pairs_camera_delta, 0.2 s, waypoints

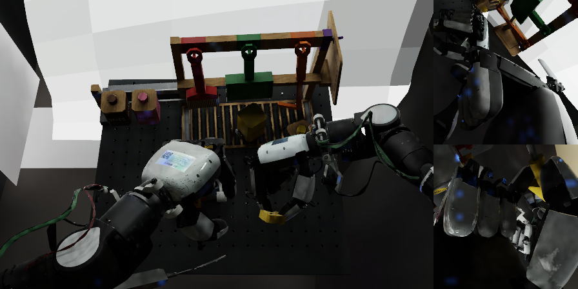R 103 123 759, -37 81 -46, 91 22 -34, 11, tips 52 97 72, 53 61 76, 28 80 14, 41 79 -2, 54 79 -14. L 12 97 649, 84 41 34, 28 -88 38, 35, tips 39 -104 74, 39 -43 77, 23 -73 15, 37 -72 0, 53 -72 -12. Camera 851, -2 -43 -90

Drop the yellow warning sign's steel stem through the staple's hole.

R: position x=-17 y=+2 z=-26 rotation rx=-8.5 ry=-0.5 rz=+2.1 grip=-11 thumb thumb_x=+0 thumb_y=+1 thumb_z=+0 index index_x=+0 index_y=+0 index_z=+0 middle middle_x=+0 middle_y=+0 middle_z=+0 | L: position x=-1 y=-1 z=+2 rotation rx=-0.3 ry=-0.4 rz=-0.4 grip=-3 thumb thumb_x=+0 thumb_y=+0 thumb_z=+0 index index_x=+0 index_y=+0 index_z=+0 little little_x=+0 little_y=+0 little_z=+0
